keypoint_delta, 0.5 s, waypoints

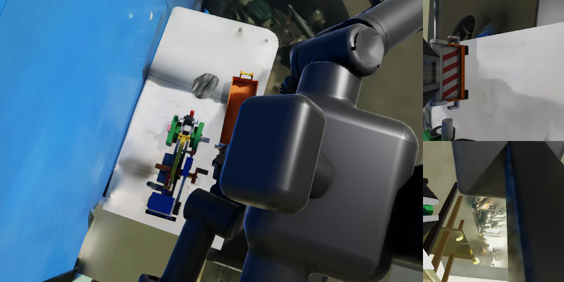R 208 1096 172, -12 72 -69, -14 -70 -70, 13. L 59 1082 180, 13 76 63, -98 0 20, 26. Camera 1150, 0 98 19, 100 0 0

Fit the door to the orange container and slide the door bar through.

R417500516496491492499509510 L500500500524500495474500505
